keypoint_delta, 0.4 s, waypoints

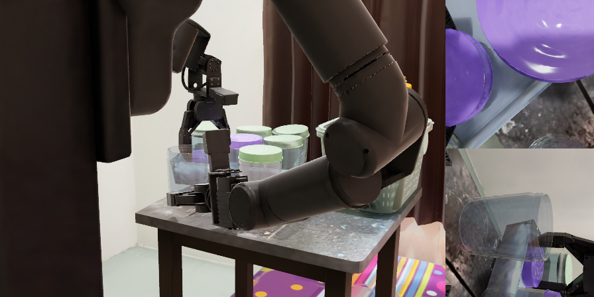R -48 369 1149, -30 26 92, 95 0 31, 108. L -45 358 1390, 0 100 0, -86 0 -52, 89. Camera 405, 0 23 97, 100 0 0

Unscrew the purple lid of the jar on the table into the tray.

R502499492503501501494501499 L500523500517500511485499491
